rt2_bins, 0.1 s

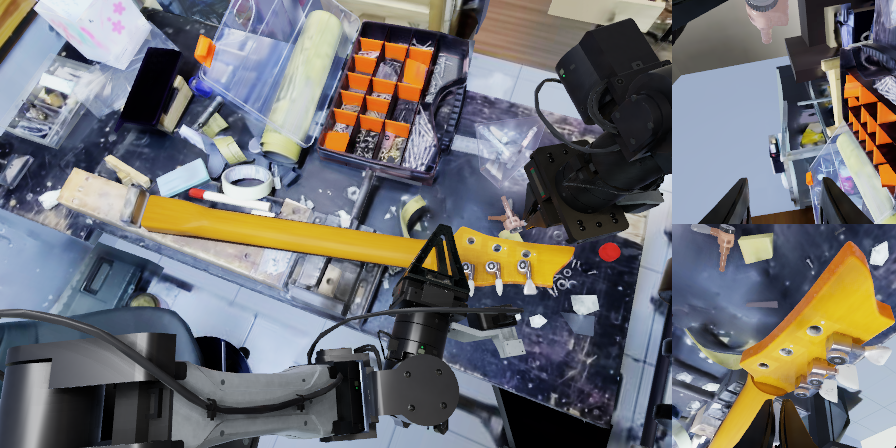R 302 -97 185, -5 23 -97, -90 -44 -6, 5. L 250 9 197, 100 -7 -4, -3 16 -99, 35. Camera 70 40 721, 32 16 -93, 20 -97 -10

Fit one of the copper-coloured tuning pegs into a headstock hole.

0 131 128 129 129 129 121 255 129 117 127 128 128 129 163
